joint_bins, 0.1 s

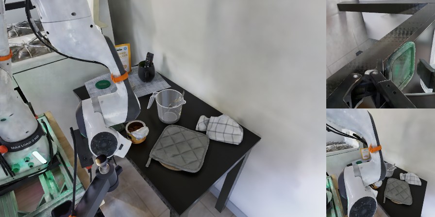R joints -9 19 -33 -158 67 121 -91, 251 -68 40, 22 71 -67, 17 65 74, 46. Camera 86 -670 691, 47 59 -66, 78 -63 -1

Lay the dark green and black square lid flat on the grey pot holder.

128 130 130 128 131 128 127 143
